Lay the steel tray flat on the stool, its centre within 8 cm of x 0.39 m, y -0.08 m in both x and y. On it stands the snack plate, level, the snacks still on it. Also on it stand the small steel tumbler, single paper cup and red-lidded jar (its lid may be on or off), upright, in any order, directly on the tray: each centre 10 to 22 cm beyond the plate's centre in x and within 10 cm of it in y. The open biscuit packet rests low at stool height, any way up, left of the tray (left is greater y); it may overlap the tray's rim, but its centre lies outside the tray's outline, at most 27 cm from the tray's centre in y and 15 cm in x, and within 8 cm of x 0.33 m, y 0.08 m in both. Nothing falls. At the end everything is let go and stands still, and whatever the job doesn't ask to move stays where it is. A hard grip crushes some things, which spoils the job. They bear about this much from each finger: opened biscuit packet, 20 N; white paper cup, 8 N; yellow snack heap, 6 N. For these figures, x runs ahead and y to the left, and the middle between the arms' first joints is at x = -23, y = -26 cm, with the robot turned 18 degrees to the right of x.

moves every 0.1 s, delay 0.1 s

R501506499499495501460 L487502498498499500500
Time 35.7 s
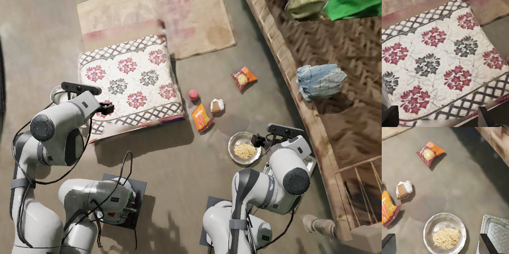C579 R574747287510588547597501478088e527702144 L412744323510587548598500480088e397702172

R502511497499491502460 L474504496495497501500
R504517496498486503460 L460506493493496502500
R504520495498483504460 L450506492491496503500
R503521495498482504461 L446504492490496503500
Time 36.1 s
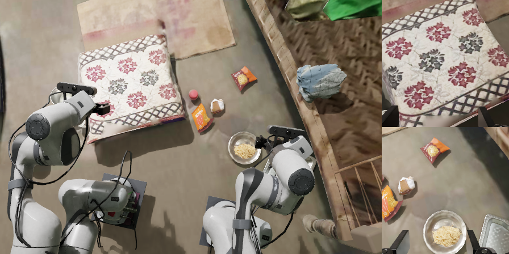C579 R576751286503589546599503487054e530701144 L404747321508589545599499484088e399701172

R503521495497481503472 L445503492489496503500
R503521494497481503482 L445503493489496502500
R504521493496481502492 L445504493489496502500
R503515494497486501500 L459502495491497502500
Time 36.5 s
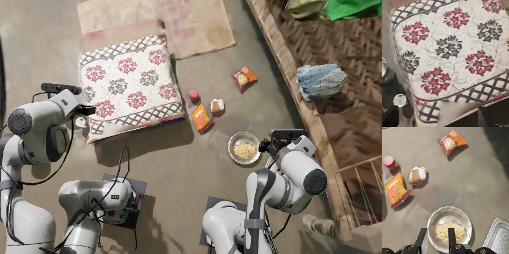C579 R576757285492589545600507504025e536700144 L389749319505592538599498490088e401698175

R504514494496485501500 L459502495491497502500
R505514493496484501500 L456502494490497503500
R506516493496482502500 L449503492489497502500
R507511495496486501500 L459501493491498502500
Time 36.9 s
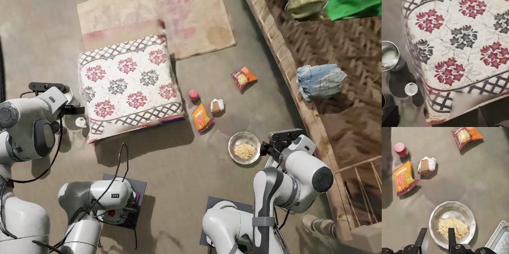C579 R577763283484590541598509518025e541698145 L378751317503595532600499494088e403694179

R507511495496486501500 L457502493490497502500
R508512494496484501500 L455503493490497502500
R509515493495482501500 L450504492489497502500
R508511495496486501500 L459502494491498501500
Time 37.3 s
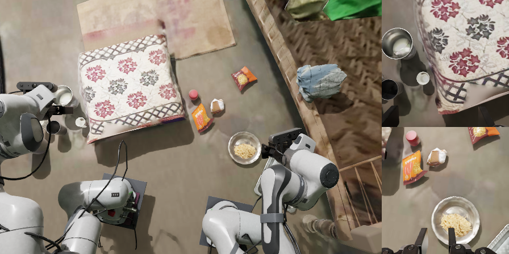C579 R577768282477590536594512531025e546696148 L367752315501597525600499498088e403690184

R508511495496486501500 L458504493490498501500
R509512495495484500500 L455505493490497501500
R510515493495482500500 L450507491489497501500
R509511495496486500500 L459505493491498501500
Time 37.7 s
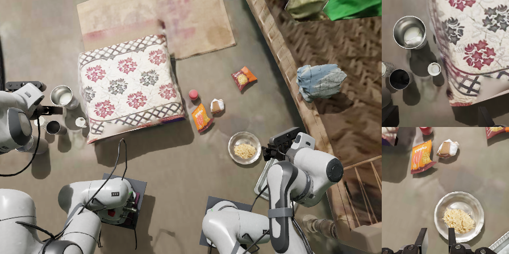C579 R578773280471591530589514543025e551693151 L356755314500598518600499503088e402685191

R509512495496486500500 L459508493490498501500
R510513494495484500500 L457511492489497501500
R510515493495482501500 L452514491488497500500
R510510495496486501500 L462510492490498500500
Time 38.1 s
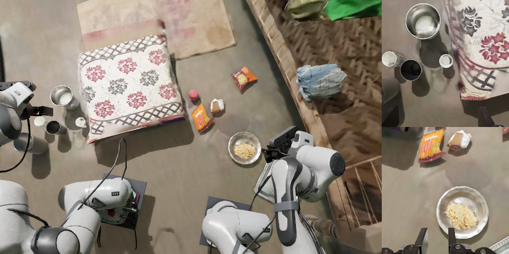C579 R579778279467592522582517554025e556690156 L345759312500599511600499507088e401681199

R511515494495483500500 L467516494490498500500
R512519492494479500500 L471522494490498501500
R513525490493475500500 L478517495492499501500
R515528490492473500500 L483510497495500501500
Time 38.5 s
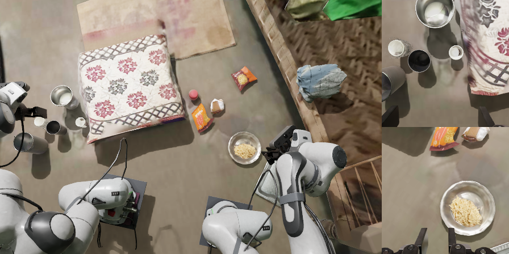C579 R581784277462592513571520567025e561687163 L338765310501600503599499511088e399678206

R516529491491472499500 L487502500497501501500
R517529491491471498500 L489497500
R518529491491471497500 L491495500
R518529490491471497500 L492495499
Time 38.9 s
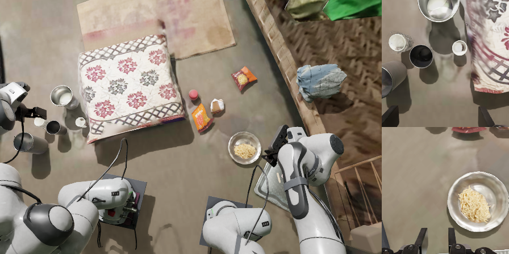C579 R583793274461592496551525582025e567683175 L337767310501600501599499511088e399677210

R519529489491471497500 L494496499
R519528489491471497500 L496498498
R519528489492471496500 L498500498
R519528490492471496500
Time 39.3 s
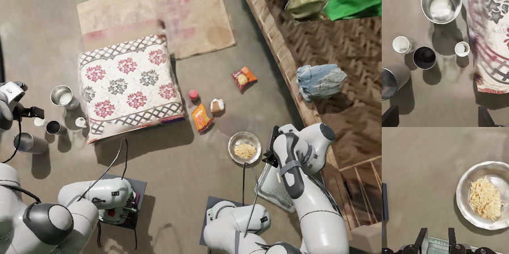C579 R585803271466592480527530591025e568679190 L335765311500600501599500510088e399677210

R519528491493472495500 L501500498
R520530493494472495500
R521531495494472494500
R522531495495471493500
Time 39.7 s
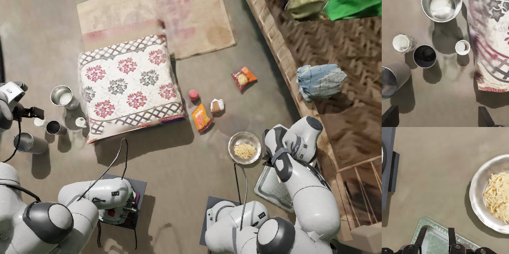C579 R587812268476591466503536593025e564676205 L335766310500600500600500510088e399677210

R521532495495471493500e452498567
R518533494495472493500
R515535492495473494500
R514537490495473494500e446512562
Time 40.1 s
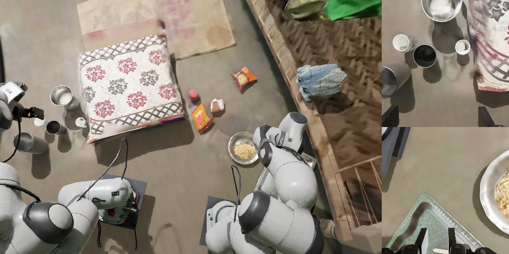C579 R592821266494590457479541589025e553676222 L335766310500600500600500510088e399677210

R513536491496473495500e449515556
R513535492497473494500
R515534494497473493500
R513534493497473493500
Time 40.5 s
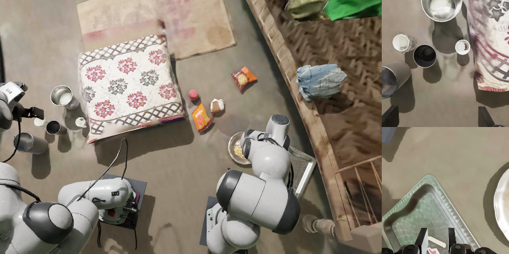C579 R595831263511588454459546578025e540680236 L335766310500600500600500510088e399677210

R512534493498473494500
R511534493498473494500
R511534493498472494500
R511533494498473494500
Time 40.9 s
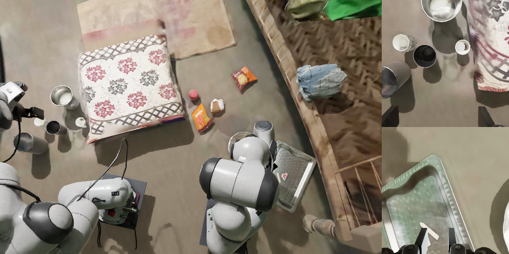C579 R597841262529586458443551564025e530686247 L335766310500600500600500510088e399677210

R509524495499480496500e483523527
R509522496499482496500e485523525
R508519498500484497500
R505519499501486498500
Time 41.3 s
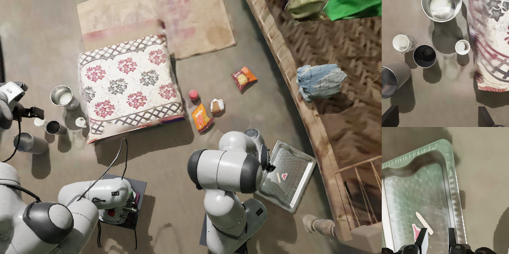C579 R600848260542583464433555550025e523694255 L335766310500600500600500510088e399677210

R503517498501489498500
R502515499501492498500
R501513500501493498500
R500512501502494499500
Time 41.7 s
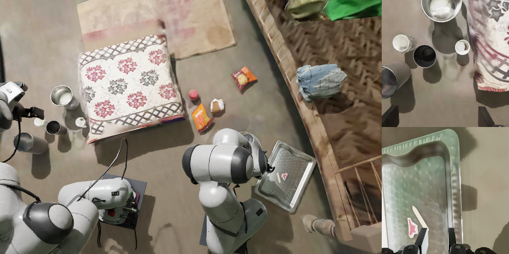C579 R601852260547582468430557543025e518700260 L335765310500600500600500510088e399677210

R499512501502494499500
R498512500502495499500
R498510500501496499500
R498507500
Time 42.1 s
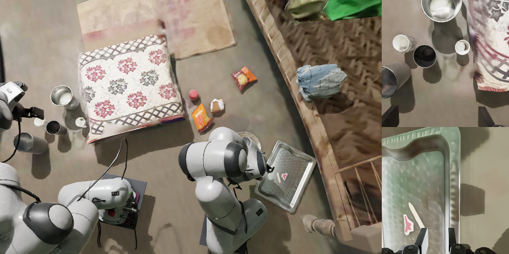C579 R601855260550582471428558539025e516704263 L335765310500600500600500510088e399677210

R497504501
R497502502
R496502503
R496501502
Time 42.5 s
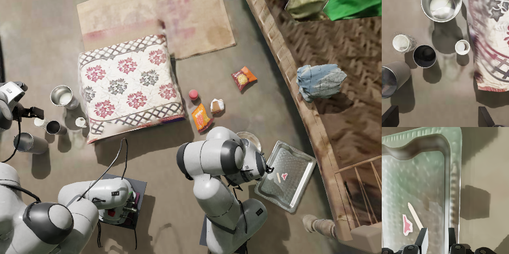C579 R601855260551581472428558538025e514706264 L335765310500600500600500510088e399677210

R497501501
R498500500
hold
hold
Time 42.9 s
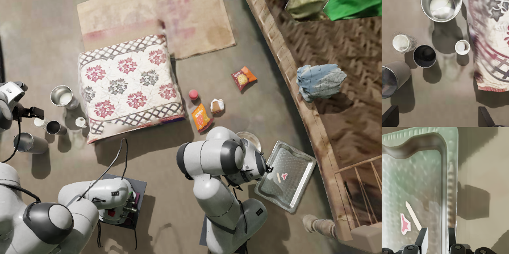C579 R601856260551581473428558538025e514706264 L335765310500600500600500510088e399677210

R496507500
R493514501501501501500
R495518500
R502519499
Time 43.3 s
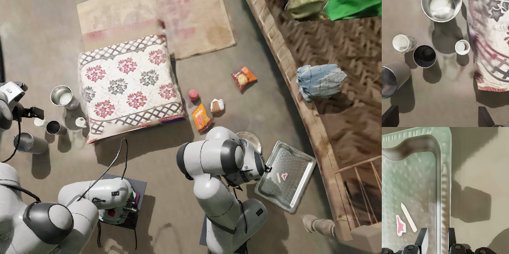C579 R598858260550582473427557539025e514707265 L335765310500600500600500510088e399677210

R510516498
R516512497
R517509497
R515507498
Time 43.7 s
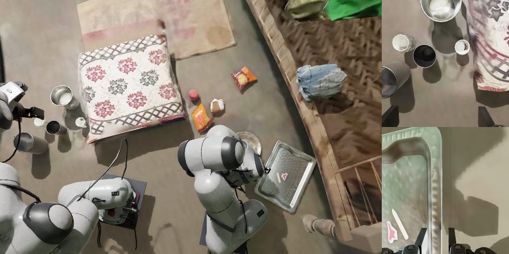C579 R599861258549583473428556540025e515711268 L335766310500600500600500510088e399677210

R513506498
R512505499
R510504500
R509504501
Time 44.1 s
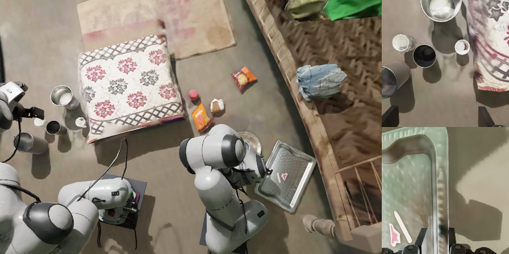C579 R601862258550583473428556541025e516713269 L335766310500600500600500510088e399677210

R507503501
R507503501
R507503501
R507503501
R506502501499499500474
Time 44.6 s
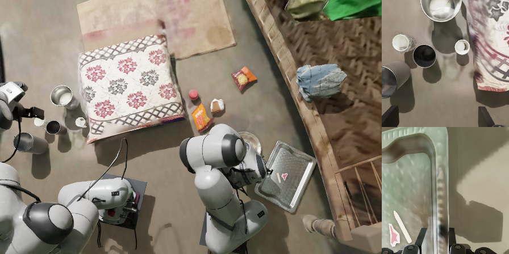C579 R602863258550582473428557540025e516714270 L335766310500600500600500510088e399677210

R500500500500500500474
R500500500500500500477
R500500500500500500484
R500500500500500500484
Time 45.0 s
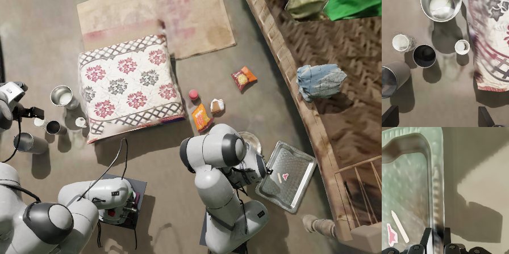C579 R602863258550582473428557540016e516714270 L335766310500600500600500510088e399677210

R503500500499500500510
R506500500499500499510
R506500500499500499510
R505500500
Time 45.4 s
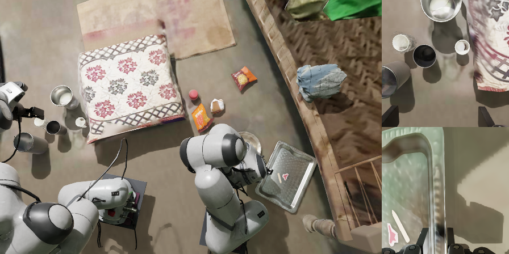C579 R602862258550582473428557541026e516714270 L335765310500600500600500510088e399677210

R504501501
R504501501
R504501501
R504501501
R504501501
R504501501
R504501501499499500474
R504501501499499500474
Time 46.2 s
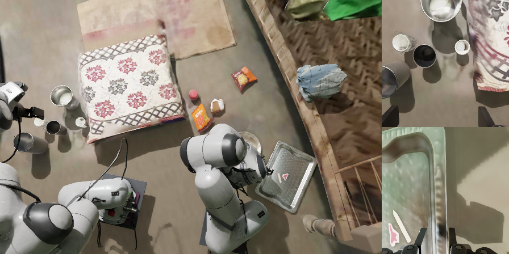C579 R603862258550582473428557541023e516714270 L335765310500600500600500510088e399677210

R503501501499499500476
R502500500499499500484
R500500500499500500484
R499500500499500500484
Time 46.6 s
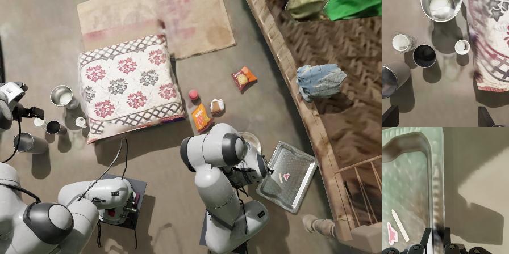C579 R604863258550582473428557540016e516715270 L335765310500600500600500510088e399677210

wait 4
R498490501499500498490
R496480501497500496490
R498465500496500493490
R499451499495500491490
R502438494495501489490
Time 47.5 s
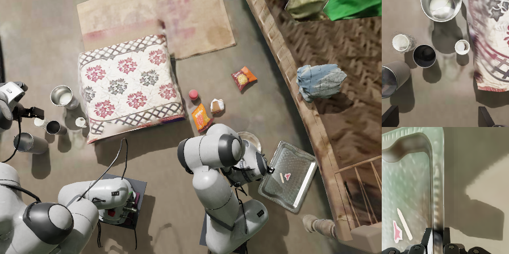C579 R606857259556577470432564536012e511713267 L335765310500600500600500510088e399677210

R503431488495502489488
R508427480494502490490e477455443
R513427474494502490493e482458444
R508432475495502494495
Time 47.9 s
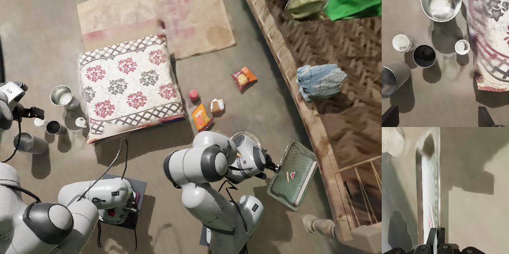C579 R613836258569564465444577530004e501705254 L335765310500600500600500510088e399677210

R502438478497503498500
R493461483499502502500
R487482486500502504500
R486498489501502504497
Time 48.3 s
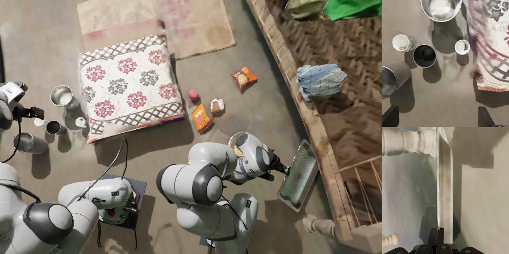C579 R617820255572559463448580528003e498698243 L335765310500600500600500510088e399677210

R488502490501502503497
R491501493501502502497
R492500494501502502497e509488490
R492501496501502502497e509488491
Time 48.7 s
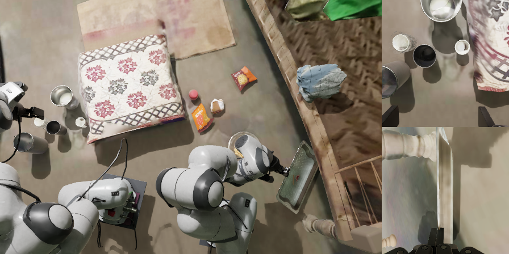C579 R615820253571560463447580528003e498696240 L335765310500600500600500510088e399677210

R493502497
R495502499
R498501500
hold
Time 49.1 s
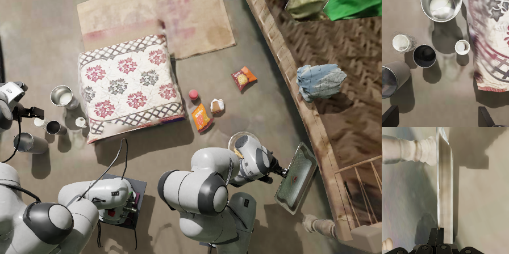C579 R613820252568562462445578530003e500693238 L335766310500600500600500510088e399677210

R502499501
R503498501
R503498501
R503498501
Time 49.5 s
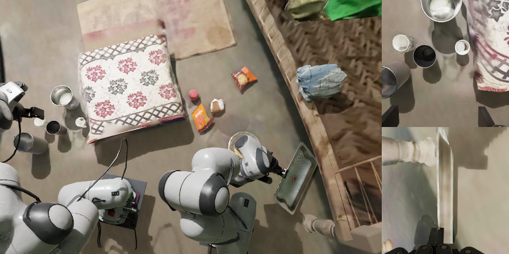C579 R613821252568562462445578530003e501693238 L335766310500600500600500510088e399677210

R503498501
R502498501
R502498501
R502498501
R499483503499505499497
R496467505499510499497
R481452514500517500497
R464449523501522503497
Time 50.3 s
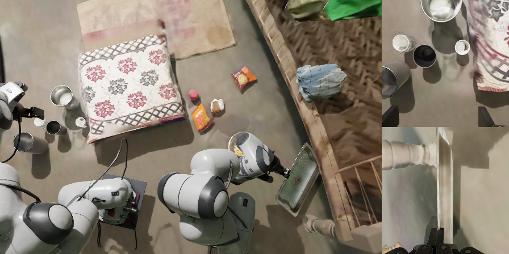C579 R615811252569557456453582533003e500691233 L335766310500600500600500510088e399677210

R446455532502524506497e521475467
R437462539502525507497e525480484
R439474538502523508497
R445483535502522508497
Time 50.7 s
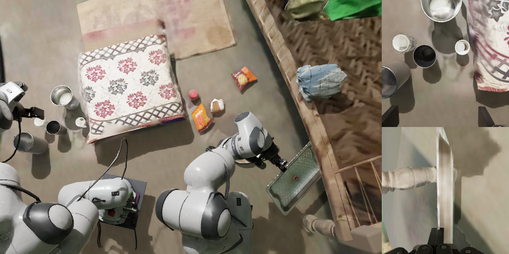C579 R601795261558557441464582544003e501687225 L335766310500600500600500510088e399677210

R450489532502520507497
R461496526502516507497
R461497527502515506497
R458497528502516506497
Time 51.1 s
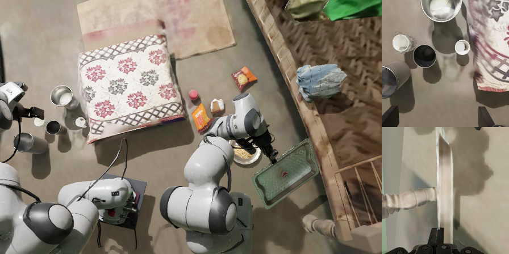C579 R590790268547558433470582550003e504687229 L335766310500600500600500510088e399677210

R453496531502517505497
R459498528503514505497
R459497529503514505497e515501520
R457496529502515505497e513503522
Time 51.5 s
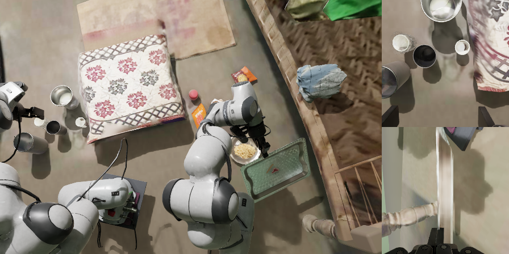C579 R580788274537558427478581554003e506688234 L335766310500600500600500510088e399677210

R453496531502517505497
R459497528502514505497
R459497529502514504497
R457497530501515503497
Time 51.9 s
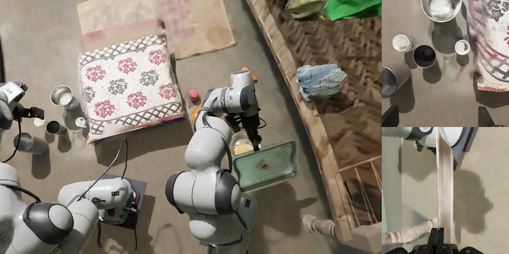C579 R570785281525560424485580558003e507690240 L335766310500600500600500510088e399677210

R453498532501516503497
R461500529501513503497e501515524
R461500530500513503497e502516525
R459500531500514503497
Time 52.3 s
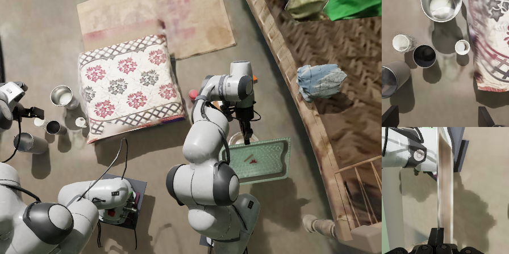C579 R559784288514560421493580560003e507693245 L335766310500600500600500510088e399677210

R453500533501516503497
R461500530501513503497
R460501530501513503497
R457501531500514503497
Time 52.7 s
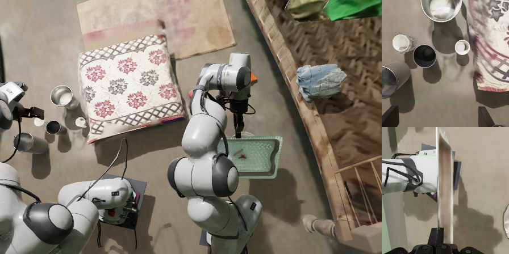C579 R549782295503560420502580560003e508697251 L335766310500600500600500510088e399677210

R453502534500516503497
R460502530501513503497e509513521
R460502532501513503497e511513520
R458502532501514504497
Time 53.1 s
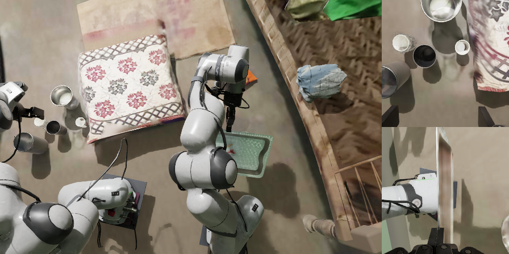C579 R539781302492560420511580559003e508701256 L335766310500600500600500510088e399677210

R452500535501516504497
R460500530501513504497
R459501531501513504497
R457501532500514504497
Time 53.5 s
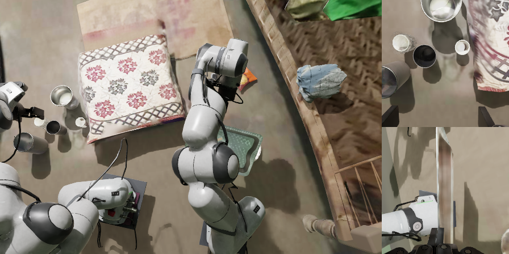C579 R529780309481561423519579558003e510704259 L335766310500600500600500510088e399677210

R452501534500516504497
R460502530500513504497e511509514
R460501531501513504497e512508513
R457500532501514504497
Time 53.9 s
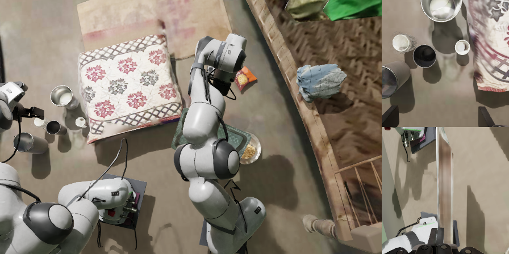C579 R519781316471561426527579555003e511706262 L335766310500600500600500510088e399677210

R452499535501517505497
R459499530501514505497
R458499530500514504497
R457499532500515504497
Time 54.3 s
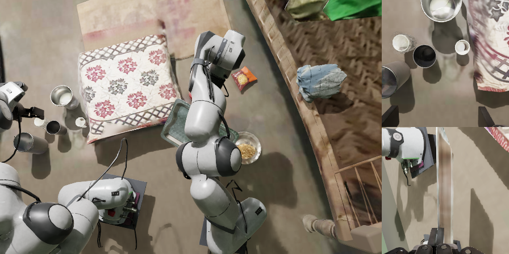C579 R509780323461561431534579551003e513707264 L335766310500600500600500510088e399677210

R452500535501516504497
R459500531501513504497
R458502533502514504497e507502505
R456502537502516504497e507501504
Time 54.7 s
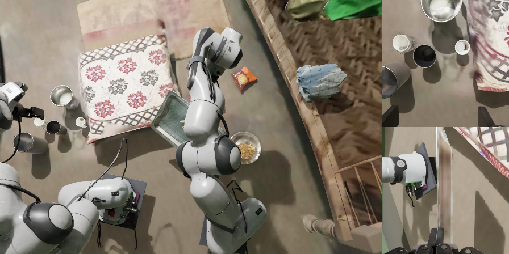C579 R498779329453560436541580545003e513708265 L335766310500600500600500510088e399677210

R451502541503518505497
R458498535503516505497
R457497535503516505497
R455496536503517505497
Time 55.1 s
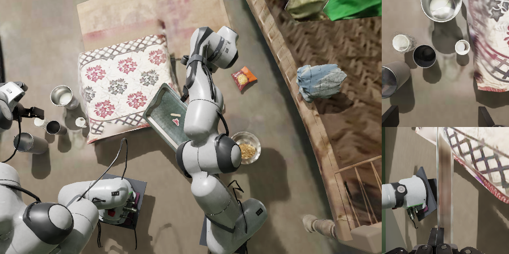C579 R489780336445561443546579539003e513709265 L335766310500600500600500510088e399677210

R450496539503519505497
R456496533502516504497
R454497533502516504497
R453497535502518504497
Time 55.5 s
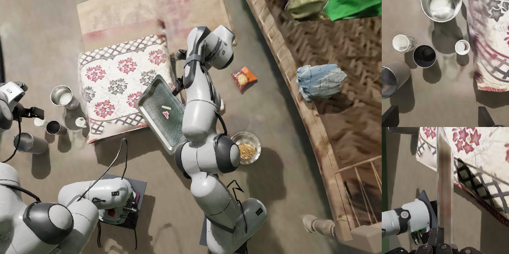C579 R479780344438561451551579533003e512709265 L335766310500600500600500510088e399677210

R449498539502520505497e498497497
R456498534502517505497e499497497
R456497533502517505497
R454494534502518506497
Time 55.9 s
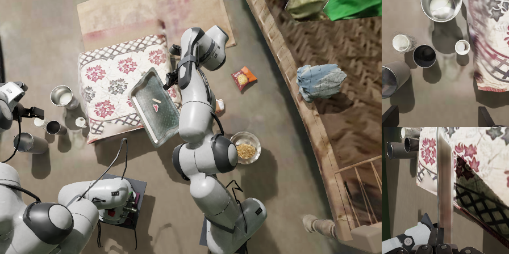C579 R468782351432562461556578527003e510710264 L335766310500600500600500510088e399677210

R451493538502520506497
R457493532502517506497
R457496532502518505497
R456499535501519505497
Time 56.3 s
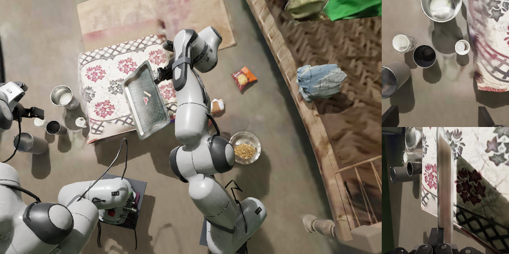C579 R457781358427562471559578520003e507710263 L335766310500600500600500510088e399677210

R454501537501520505497
R455509536501521505497
R458517536501521505497e490506498
R470526528501517505497e493508501
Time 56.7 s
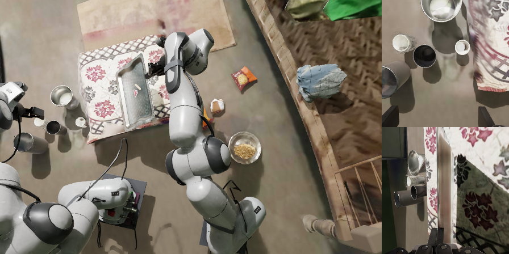C579 R446783366424562483561578511003e504711262 L335766310500600500600500510088e399677210

R482531520501512505497
R498534515501509505497
R509536515501507505497
R516542516502506504497
